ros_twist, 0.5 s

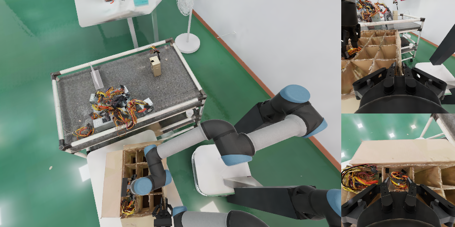R 910 101 67, 41 -2 -91, -6 -100 0, 51. L 716 195 64, -5 -84 -54, -100 5 0, 17. Camera 669 127 1159, -4 -42 -91, -100 9 0

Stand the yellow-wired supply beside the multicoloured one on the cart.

right_twist: {linear: {x: 0.000, y: 0.000, z: -0.002}, angular: {x: -0.01, y: 0.01, z: 0.00}}
right_gripper: {position: 0.000}
left_twist: {linear: {x: 0.000, y: 0.000, z: 0.000}, angular: {x: 0.00, y: 0.00, z: 0.00}}
left_gripper: {position: 0.000}
